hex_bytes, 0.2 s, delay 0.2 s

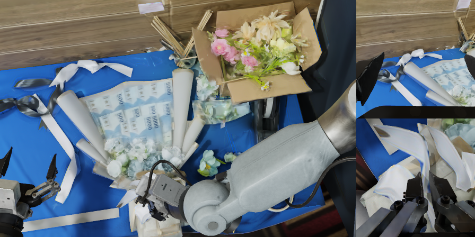R -77 1079 183, -46 86 21, 42 0 91, 9. L -305 903 249, 12 26 96, 99 0 -12, 92. Camera 1182, 0 94 34, 100 0 0

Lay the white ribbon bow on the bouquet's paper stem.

7F37F780580C7FE7EBB67800800800800800800000
